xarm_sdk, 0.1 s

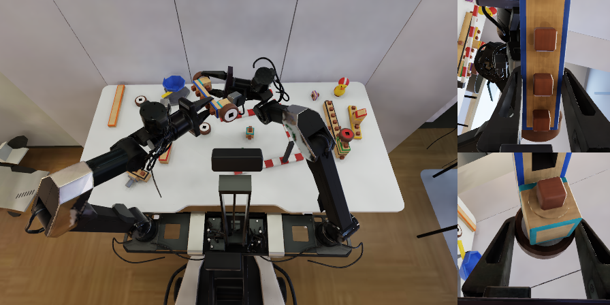R 383 103 284, 4 98 19, 33 -19 92, 51. L 270 77 312, 72 -68 -14, 22 3 97, 31. Camera -173 1 859, 47 3 -88, 3 -100 -2
right.set_servo_cartesian([383.3, 103.2, 283.6, 78.4, -19.3, -178.5])
right.set_gripper_position(449)
left.set_servo_cartesian([269.7, 77.4, 311.8, 98.3, 9.9, 48.2])
left.set_gripper_position(277)

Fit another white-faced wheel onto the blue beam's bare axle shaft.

right.set_servo_cartesian([370.8, 105.4, 293.3, 76.7, -17.7, -175.6])
right.set_gripper_position(89)
left.set_servo_cartesian([277.4, 84.5, 306.9, 99.1, 9.7, 50.7])
left.set_gripper_position(0)
